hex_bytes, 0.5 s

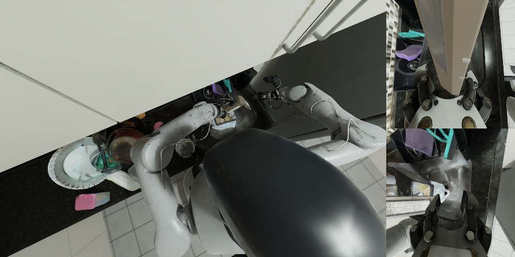R 445 764 439, -56 76 34, 81 41 41, 51. L 204 709 318, 64 66 39, 43 11 -90, 63. Camera 886, -1 97 26, 100 1 0

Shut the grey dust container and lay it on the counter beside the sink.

5C75BC83588C80B839951800800800800800800D00
